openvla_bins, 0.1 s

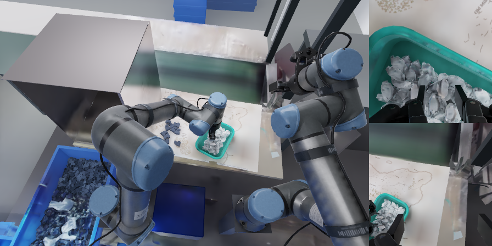R 382 -121 780, 3 5 100, 100 2 -3, 88. L 141 66 1099, 0 52 85, 4 -85 52, 37. Camera 1035, 0 -52 -85

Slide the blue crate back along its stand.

128 128 128 128 128 128 255 118 130 110 128 128 128 108
